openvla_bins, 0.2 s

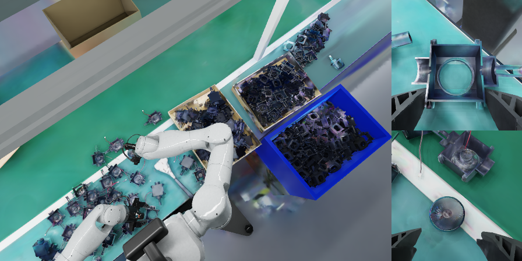R -317 114 1220, -46 16 87, 20 -94 28, 64. L -248 425 1165, 50 30 81, -11 95 -29, 55. Camera 1260, 0 -29 -96

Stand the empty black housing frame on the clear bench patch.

121 129 132 128 128 128 204 128 128 128 128 128 128 44
